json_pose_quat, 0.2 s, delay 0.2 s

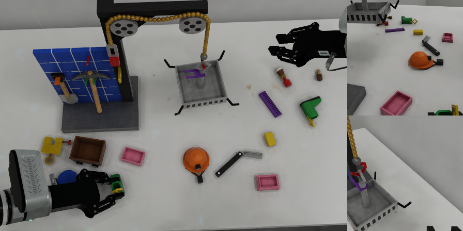R 505 -172 169, 45 62 -64, 81 -58 0, 24. L 279 159 35, 22 -81 -54, -96 -27 1, 25. Camera 102 53 794, 39 -2 -92, -6 -100 0
{"right": {"position": [0.505, -0.172, 0.169], "rotation": [0.193, -0.806, -0.413, -0.378], "gripper": 0.024}, "left": {"position": [0.279, 0.159, 0.035], "rotation": [0.291, 0.701, -0.530, 0.379], "gripper": 0.025}}

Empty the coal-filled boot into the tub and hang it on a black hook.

{"right": {"gripper": 0.025}, "left": {"position": [0.279, 0.160, 0.035], "rotation": [0.291, 0.701, -0.529, 0.379], "gripper": 0.010}}
